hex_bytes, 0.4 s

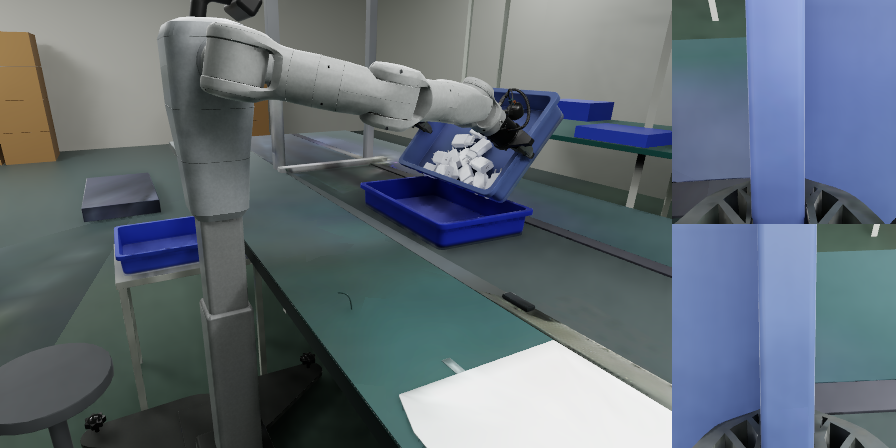R 516 223 1165, 77 55 33, 39 0 -92, 11. L 337 220 1586, 77 54 33, 39 0 -92, 11. Camera 455, 0 34 94, 100 0 0

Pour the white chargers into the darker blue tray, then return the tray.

8E0803883804AF37F8FF28D78008847F4AFC7EAFF2
